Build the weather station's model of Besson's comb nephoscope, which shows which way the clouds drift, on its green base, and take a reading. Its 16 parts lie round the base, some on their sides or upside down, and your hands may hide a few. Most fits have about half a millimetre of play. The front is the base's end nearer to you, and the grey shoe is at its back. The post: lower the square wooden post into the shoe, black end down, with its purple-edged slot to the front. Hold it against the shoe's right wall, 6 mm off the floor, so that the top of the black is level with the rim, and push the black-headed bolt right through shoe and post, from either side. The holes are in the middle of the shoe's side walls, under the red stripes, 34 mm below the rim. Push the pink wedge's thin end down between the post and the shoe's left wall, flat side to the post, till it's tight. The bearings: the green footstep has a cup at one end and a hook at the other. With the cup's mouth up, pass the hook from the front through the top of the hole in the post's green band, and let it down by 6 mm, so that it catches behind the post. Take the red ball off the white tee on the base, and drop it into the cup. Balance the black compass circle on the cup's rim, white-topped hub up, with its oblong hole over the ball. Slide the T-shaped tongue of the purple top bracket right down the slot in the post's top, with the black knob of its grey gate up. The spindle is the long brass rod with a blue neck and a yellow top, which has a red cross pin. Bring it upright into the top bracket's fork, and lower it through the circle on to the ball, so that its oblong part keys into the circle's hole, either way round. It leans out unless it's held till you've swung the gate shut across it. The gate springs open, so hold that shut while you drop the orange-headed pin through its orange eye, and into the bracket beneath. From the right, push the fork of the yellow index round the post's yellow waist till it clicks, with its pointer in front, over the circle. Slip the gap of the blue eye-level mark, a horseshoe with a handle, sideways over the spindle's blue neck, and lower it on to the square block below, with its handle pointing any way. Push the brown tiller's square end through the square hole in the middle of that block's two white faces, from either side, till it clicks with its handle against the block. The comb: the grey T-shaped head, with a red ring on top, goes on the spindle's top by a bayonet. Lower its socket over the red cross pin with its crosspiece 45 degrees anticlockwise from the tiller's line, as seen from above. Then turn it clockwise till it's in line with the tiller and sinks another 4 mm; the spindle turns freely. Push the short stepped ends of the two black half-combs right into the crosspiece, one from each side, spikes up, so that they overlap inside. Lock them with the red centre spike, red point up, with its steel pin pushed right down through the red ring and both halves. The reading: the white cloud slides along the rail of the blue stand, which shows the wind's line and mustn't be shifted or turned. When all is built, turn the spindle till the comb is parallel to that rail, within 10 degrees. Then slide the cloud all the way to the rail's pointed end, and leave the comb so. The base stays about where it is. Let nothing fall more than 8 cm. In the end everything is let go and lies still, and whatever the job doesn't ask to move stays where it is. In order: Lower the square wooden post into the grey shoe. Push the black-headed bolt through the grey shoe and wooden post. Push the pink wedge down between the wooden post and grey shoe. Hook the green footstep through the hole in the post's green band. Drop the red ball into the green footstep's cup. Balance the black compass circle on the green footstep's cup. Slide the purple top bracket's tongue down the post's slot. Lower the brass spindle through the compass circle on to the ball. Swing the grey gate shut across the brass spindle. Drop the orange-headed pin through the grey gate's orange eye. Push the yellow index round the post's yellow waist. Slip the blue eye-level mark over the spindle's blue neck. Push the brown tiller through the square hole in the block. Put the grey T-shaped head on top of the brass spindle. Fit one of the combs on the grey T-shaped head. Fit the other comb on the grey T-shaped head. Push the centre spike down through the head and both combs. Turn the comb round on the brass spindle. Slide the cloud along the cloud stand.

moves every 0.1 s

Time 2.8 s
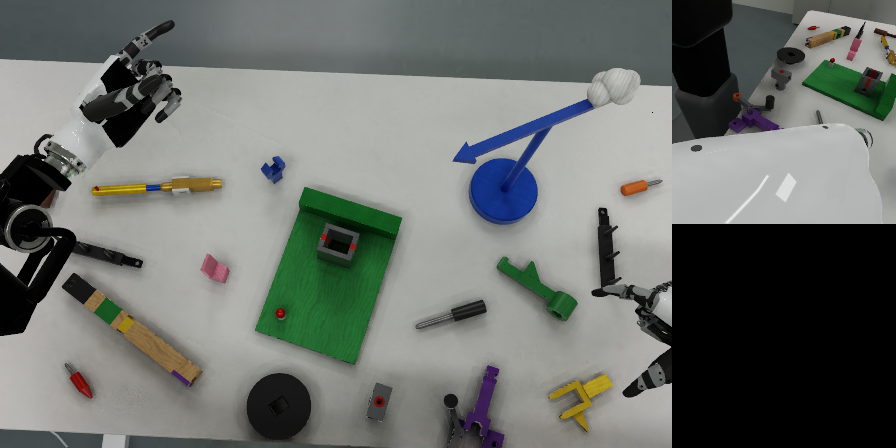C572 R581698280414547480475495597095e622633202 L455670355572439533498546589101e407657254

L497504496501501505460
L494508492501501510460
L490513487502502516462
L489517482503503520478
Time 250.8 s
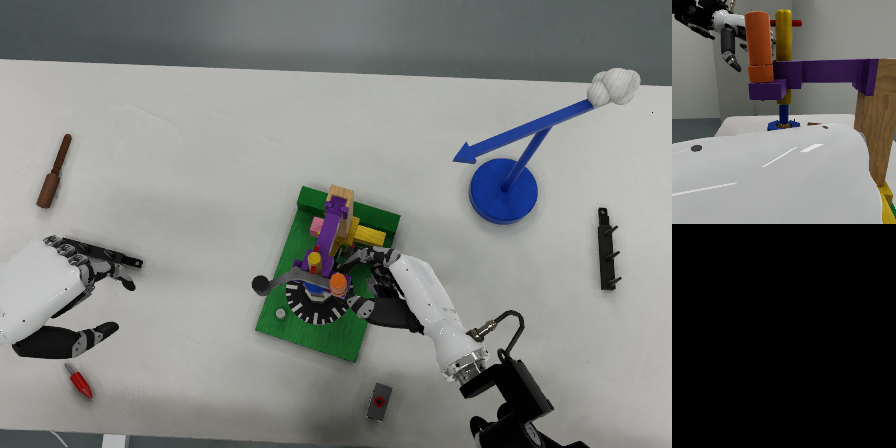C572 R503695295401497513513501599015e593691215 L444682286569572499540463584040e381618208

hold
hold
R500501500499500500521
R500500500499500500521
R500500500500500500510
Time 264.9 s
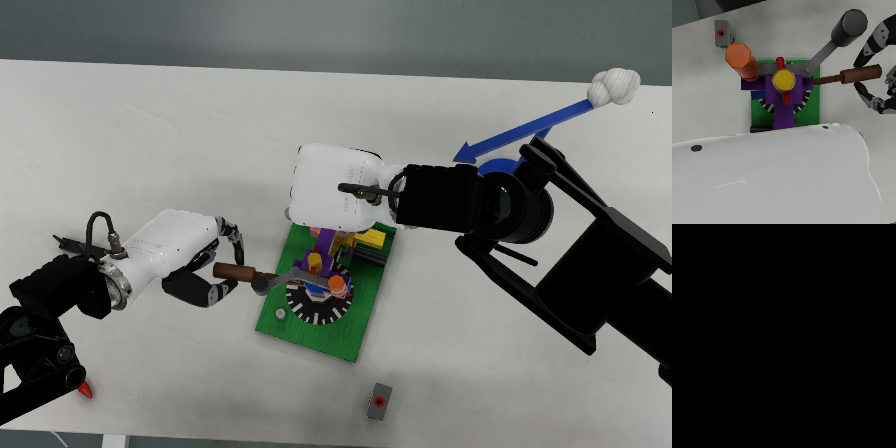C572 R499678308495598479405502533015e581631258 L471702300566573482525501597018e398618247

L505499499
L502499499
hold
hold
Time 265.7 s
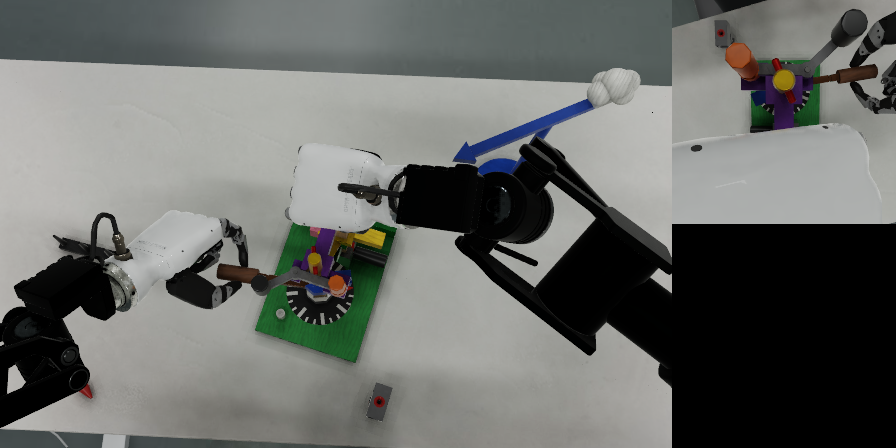C572 R499678308495598479405502533015e581631258 L472702299566572482525501597018e399618248

hold
hold
L501500498500496500490
L502500494500491500490
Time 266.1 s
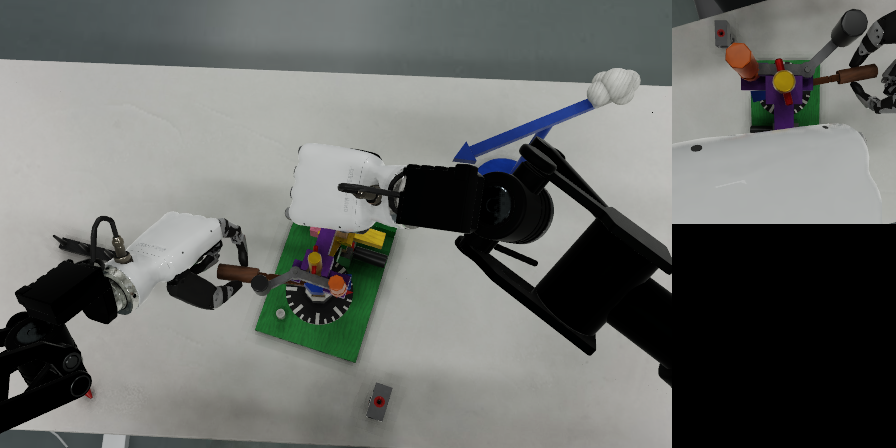C572 R499678308495598479405502533015e581631258 L472702299567573485520501598018e399618248

L503501491499490500490
L504501491499491499490
L504501491499491499490
L504502490499491500490e499509502
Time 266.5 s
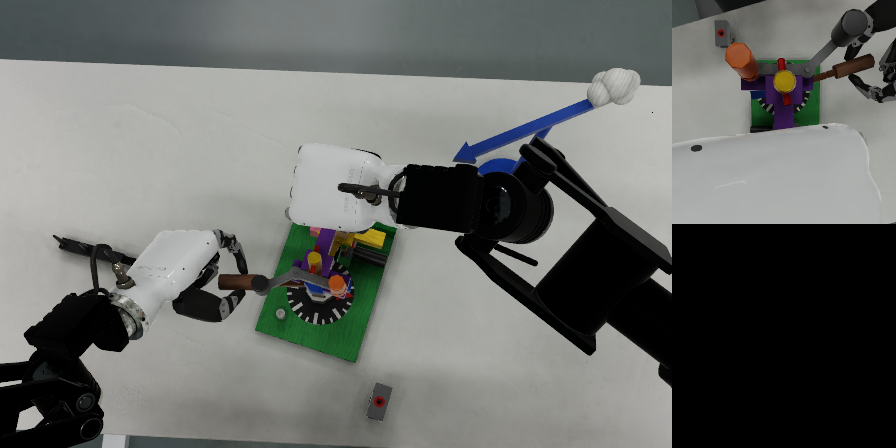C572 R499678308495598479405502533015e581631258 L473702296569572496505501600018e399618248

L508502493499496500490e499510503
L511501496
L508501499
L506502499
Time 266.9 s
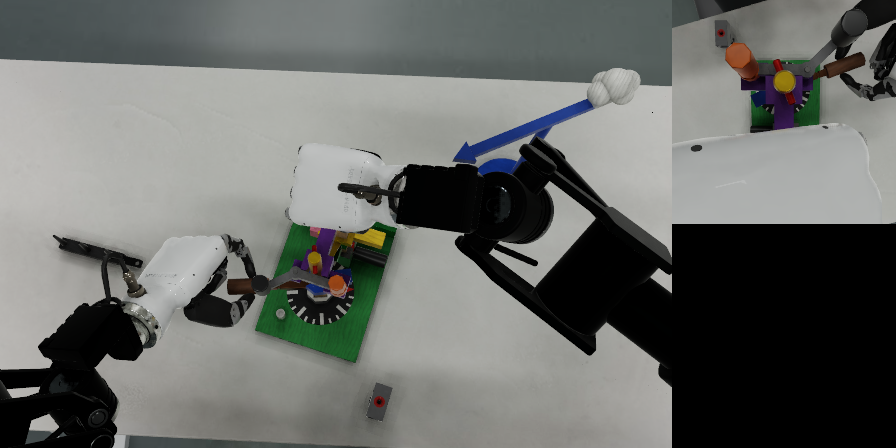C572 R499678308495598479405502533015e581631258 L476701295570572497502501600018e400620250

L506502498
L506502498
L504502498e498507500
L502501498e497506499
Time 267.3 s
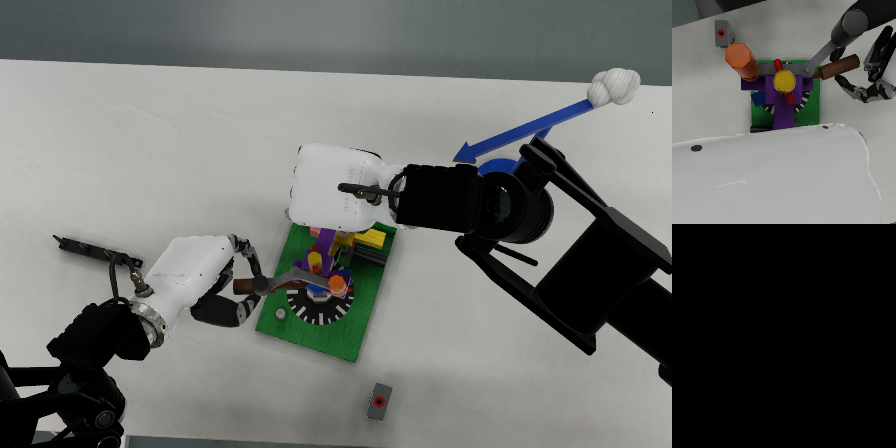C572 R499678308495598479405502533015e581631258 L477702295569572497502501600018e400621251

L501501498
L501501498
L501501499
L501501499
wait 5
L506502501500501497490
L512503502500502495490
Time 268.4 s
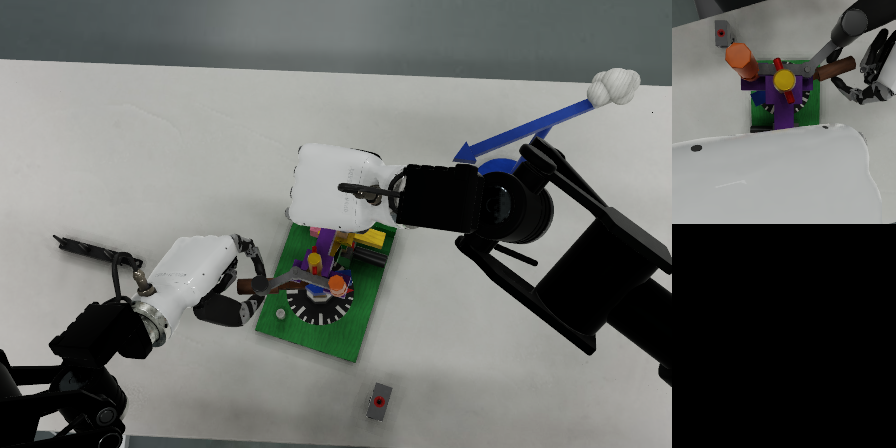C572 R499678307495598479405502533015e581631258 L479702296571570496504501600018e401623251

L514502502500501497490
L514501502
L513500501e506508507
L513500501e505509506
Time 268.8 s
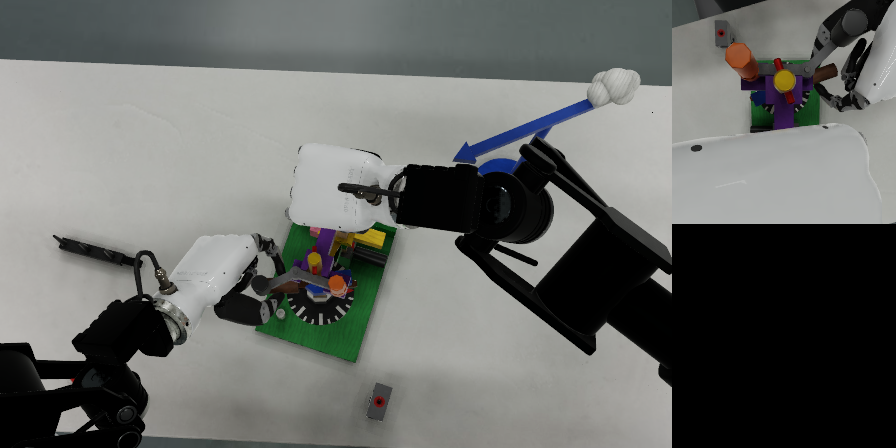C572 R499678307495598479405502533015e581631258 L485702296572569496505501600018e403625254

L510500501
L506500501
L505500501
L504500501
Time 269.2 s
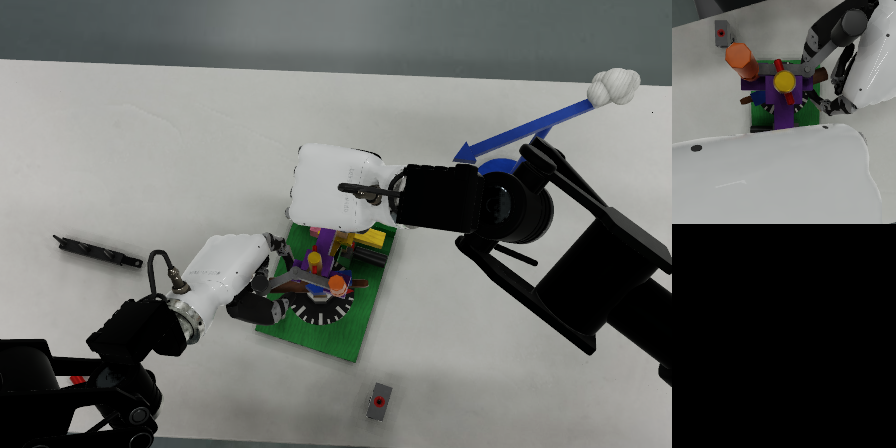C572 R499678308495598479405502533015e581631258 L488702296572569496505501600018e405626256

hold
hold
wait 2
R500500500500500500521 L501500500500500500521
R500500500500500500521 L501500500500500500521
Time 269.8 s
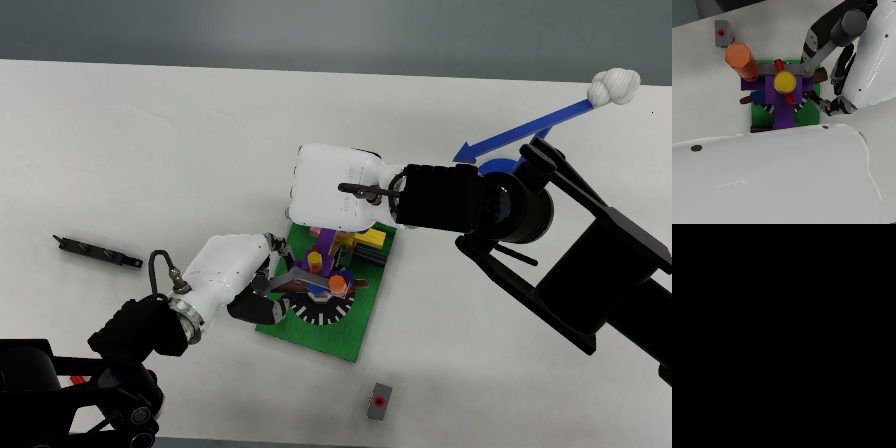C572 R499678308495598479405502533016e581631258 L488702296572569496505501600018e405627256

R500500500500500500510 L501500501500500500512
R500501500500500500505 L498499503500499500505
L498499503
L498499502
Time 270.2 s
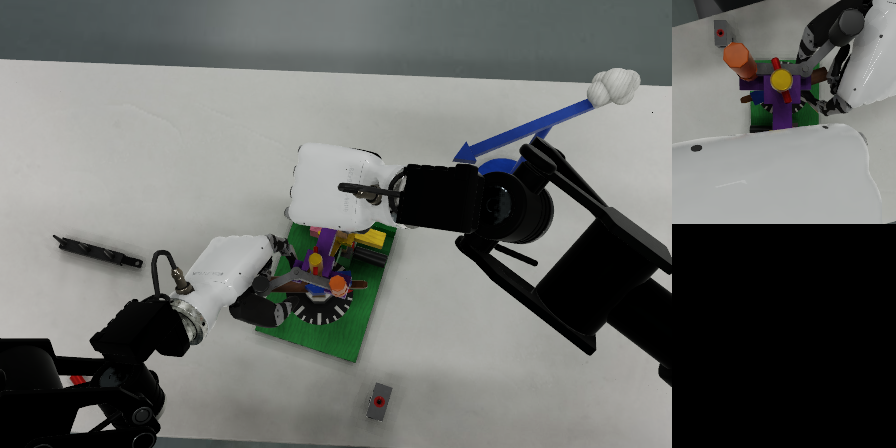C572 R499678308494598479405502533023e581631258 L488703296572569495505502600026e406627256

hold
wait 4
L498498500500500500511
L495495500500500500511
L493493500500500500507
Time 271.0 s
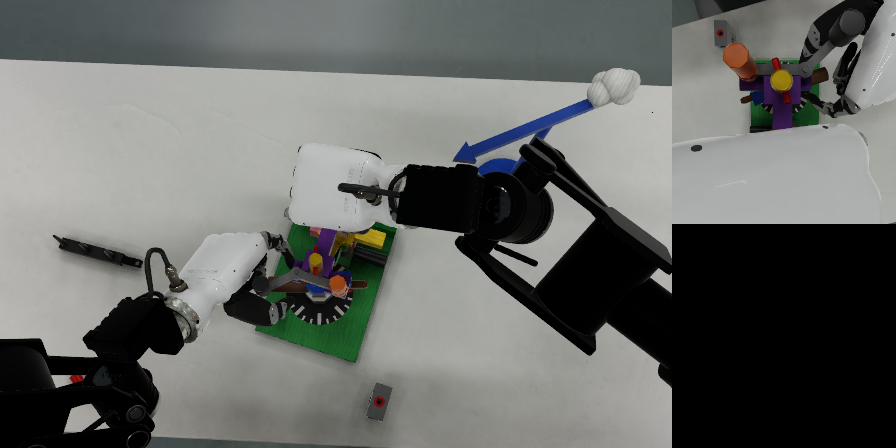C572 R499678308494598479405502533023e581631258 L487701296572569495505502600033e404625255

L492492500
Re499492499 L489491499
Re499491499 L487490498
R500495502 L484498495497499502500
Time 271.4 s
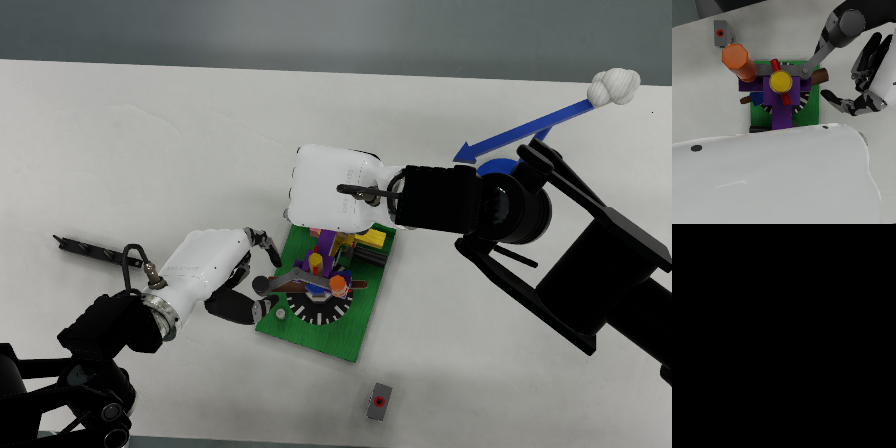C572 R499678307495598479405502532023e580629257 L482698296572569495505503600034e400623250

L481507491494499504500
L480512488493498506500
L480513486493498506500
L481513485493499505500
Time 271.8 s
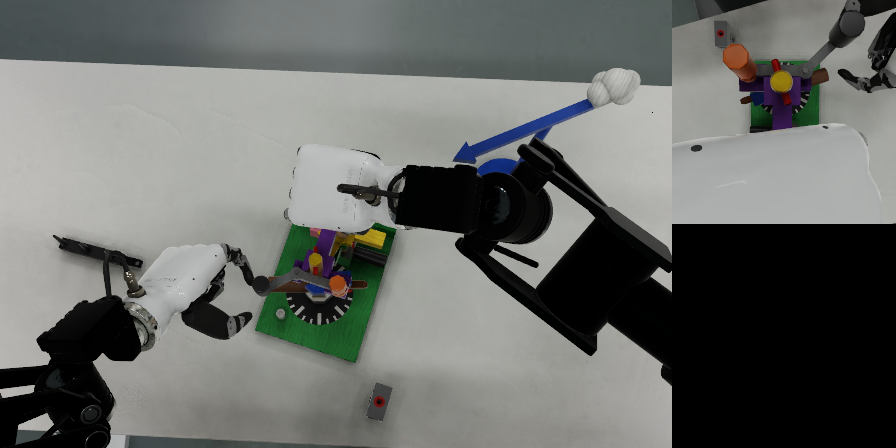C572 R499678307495598479405502532023e581629257 L475702291567574490502511599034e397621247

L480513485493498505500
Re499492499 L479511485493498505500
Re499491498 L479510484492498505500
R500497501 L479508484492498504500e496489490
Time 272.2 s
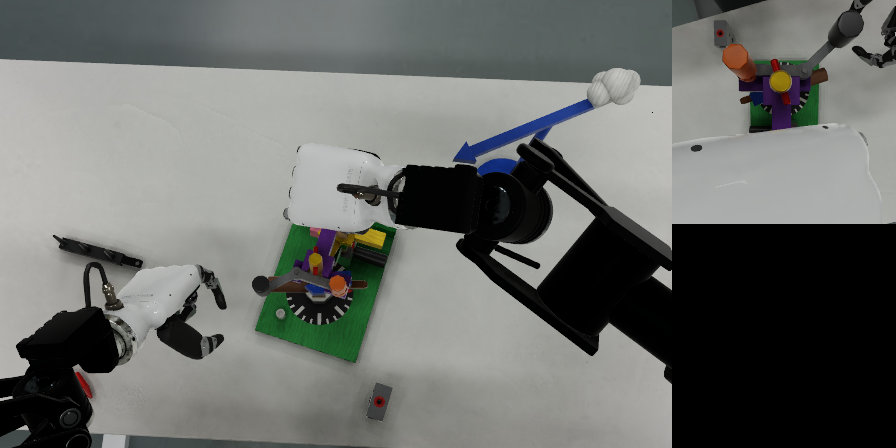C572 R499678307494598479405502532023e580627257 L466707285562577484499522598034e394620243

L479507483492498504500e497488489
L480502482492499503500
L481499481492499501500
L489492487495502497500
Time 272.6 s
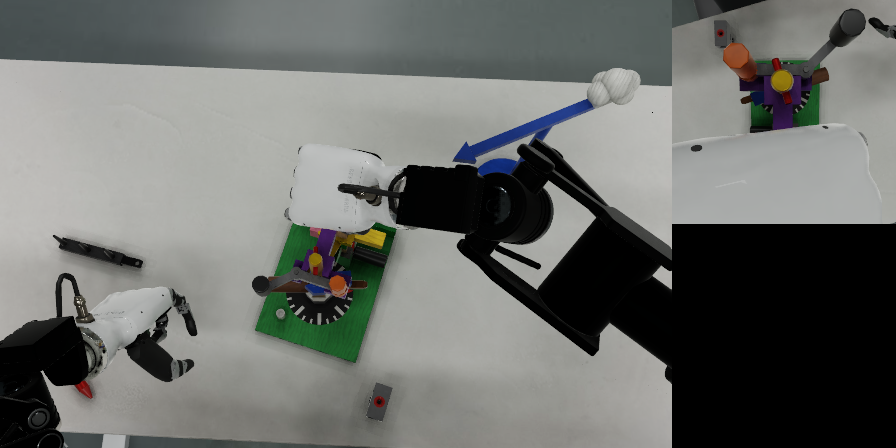C572 R499678307495598479405502533023e580627257 L457708277559577475496533594034e391617237

L496487492497506495500
L502485499500507495500
Re498493499 L507486503502508496500
Re498492499 L509488504504509497500e502494500
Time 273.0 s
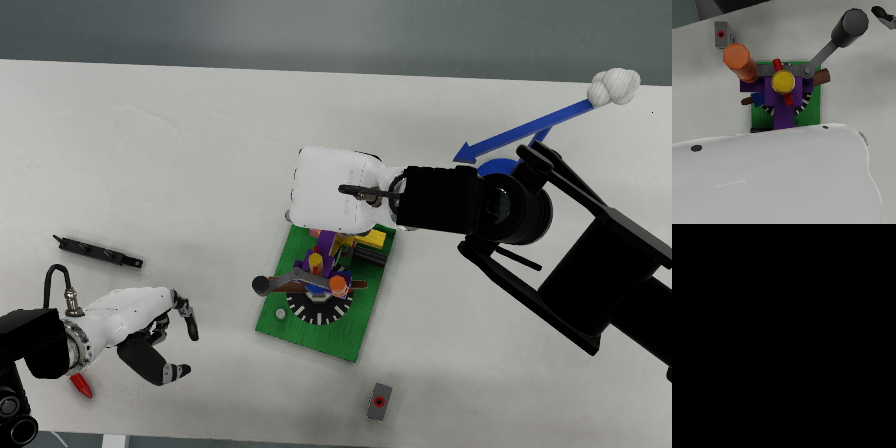C572 R499679307495597478405502533023e580626257 L458702276561572467510534593034e388616231

R499496501 L508490504504509498500
L508494502504510500500
L509495502504510501500
L509496501503510501500
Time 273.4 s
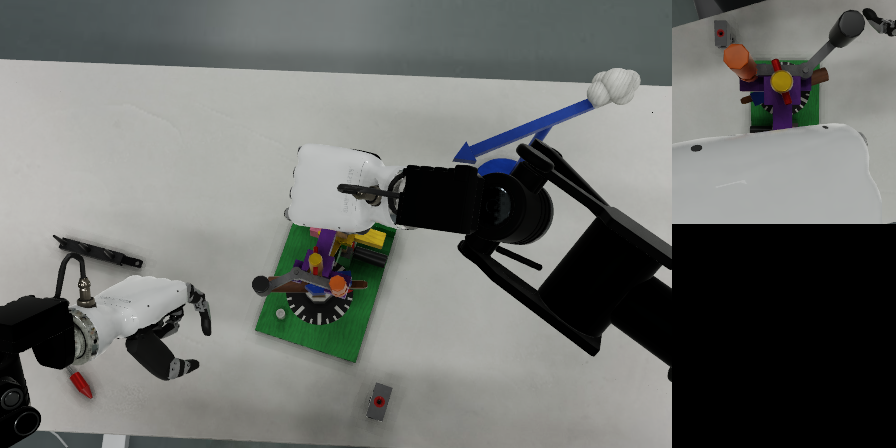C572 R499678307495598479405502533024e580625257 L462700277557573463522530593034e389614232

L507498501504510501500
L507499500504510502500
L508500499503510503500
L508501498503510503500
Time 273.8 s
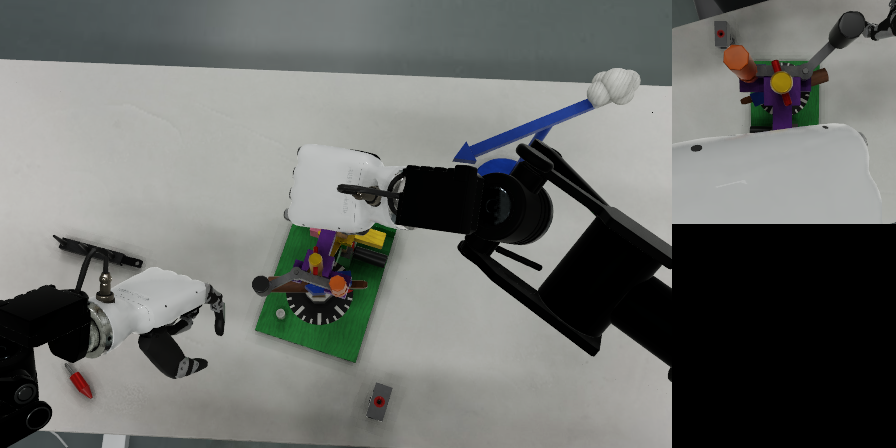C572 R499678307495598479405502532024e580624256 L465699277549577459536525590034e392613236

L507502498503510503500
Re498493499 L507502498502511503500
Re498493499 L507503497502511503500
R500497501 L507504497503510503500
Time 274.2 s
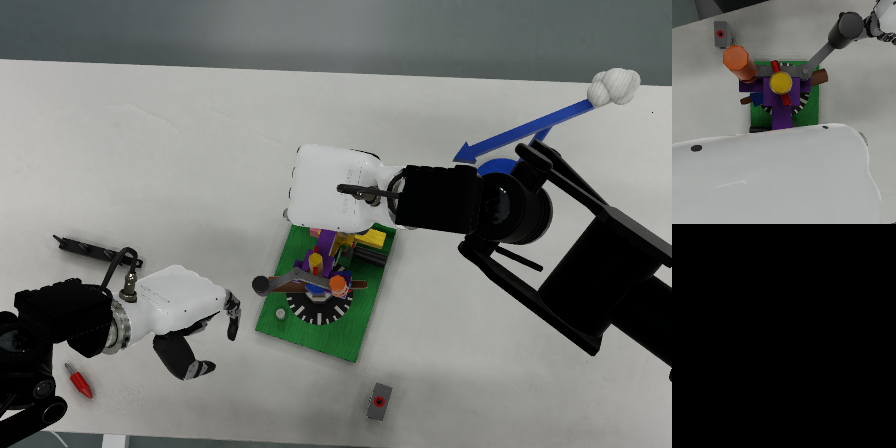C572 R499678307494598479405502532024e580623256 L468700276539581455548523584034e394612239

L506505497503510503500
R501502500 L506505496502510503500
L506506496502510503500
L505507496502510503500
